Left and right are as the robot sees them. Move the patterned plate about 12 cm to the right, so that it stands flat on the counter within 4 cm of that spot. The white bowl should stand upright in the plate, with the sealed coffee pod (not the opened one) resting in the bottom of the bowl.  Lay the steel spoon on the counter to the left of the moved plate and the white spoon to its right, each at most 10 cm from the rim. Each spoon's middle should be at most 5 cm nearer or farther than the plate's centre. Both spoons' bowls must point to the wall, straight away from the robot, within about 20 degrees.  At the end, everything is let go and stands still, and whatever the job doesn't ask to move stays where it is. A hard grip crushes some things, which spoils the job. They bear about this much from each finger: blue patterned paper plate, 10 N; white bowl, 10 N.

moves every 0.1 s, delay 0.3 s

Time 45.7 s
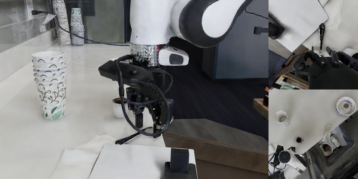C519 R509583402501600500434500575061e613466434

hold
hold
hold
hold
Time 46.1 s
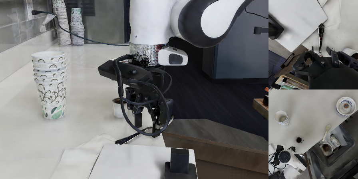C519 R508583403500600501434500575061e613466433

hold
hold
R500499501500500500460
R499499501500500500460
R499499501500500500460
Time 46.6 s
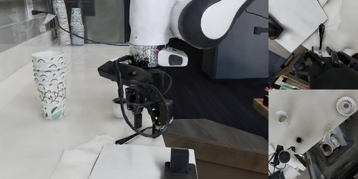C519 R508583403500600501434499575061e612466433

R500499501500500500460
R500500501500500500464
R501500501500500500474e503502494
R501500501500500499484e503502492
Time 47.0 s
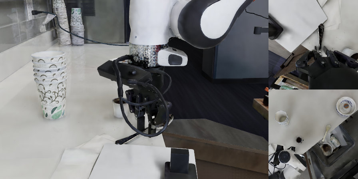C519 R508583403500600501434499575032e613466433

R502500501500500499492
R503490500500500499492
R503479500500500499492
R502463502500499499492
